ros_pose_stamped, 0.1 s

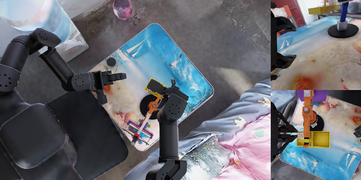R 513 -170 196, 3 4 -100, 93 37 4, 6. L 404 92 71, 71 -28 -65, -51 45 -74, 76. Camera 313 -153 1497, 7 9 -99, 78 -62 0
right_pose: {position: {x: 0.5133, y: -0.1702, z: 0.1960}, orientation: {x: 0.563, y: 0.826, z: 0.026, w: 0.001}}
right_gripper: {position: 0.0065}
left_pose: {position: {x: 0.4043, y: 0.0922, z: 0.0710}, orientation: {x: -0.422, y: 0.805, z: -0.315, w: 0.274}}
left_gripper: {position: 0.0756}

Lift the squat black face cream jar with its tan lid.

right_pose: {position: {x: 0.5133, y: -0.1703, z: 0.1961}, orientation: {x: 0.563, y: 0.826, z: 0.026, w: 0.000}}
right_gripper: {position: 0.0061}
left_pose: {position: {x: 0.4037, y: 0.1054, z: 0.0701}, orientation: {x: -0.421, y: 0.821, z: -0.279, w: 0.266}}
left_gripper: {position: 0.0792}
